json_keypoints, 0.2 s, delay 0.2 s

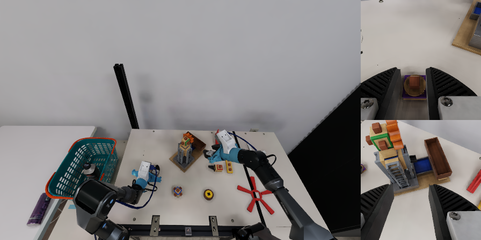R 318 -126 236, 59 45 -67, 54 -84 -8, 47. L 329 175 31, 84 -22 -49, -25 -97 0, 30. Camera -87 36 853, 70 -2 -71, 1 -100 3
{"right": {"points": [247.9, -180.4, 317.1, 300.1, -98.5, 239.1, 336.4, -154.3, 233.5]}, "left": {"points": [227.3, 201.3, 89.6, 322.4, 150.7, 31.0, 335.0, 199.1, 31.0]}}

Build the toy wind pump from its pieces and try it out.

{"right": {"points": [247.8, -180.5, 317.1, 299.9, -98.3, 239.1, 336.6, -154.8, 233.5]}, "left": {"points": [225.8, 202.0, 86.2, 319.9, 150.9, 26.6, 332.7, 198.5, 26.5]}}
